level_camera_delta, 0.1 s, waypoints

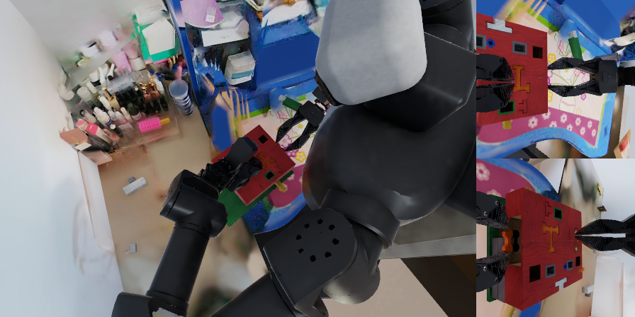R 146 924 384, -67 50 -55, -64 0 77, 35. L 60 860 301, 55 70 46, 64 0 -77, 0. Camera 1000, 0 94 34, 100 0 0

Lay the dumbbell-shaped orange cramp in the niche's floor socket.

R488500489500500501465 L499500500500500500500
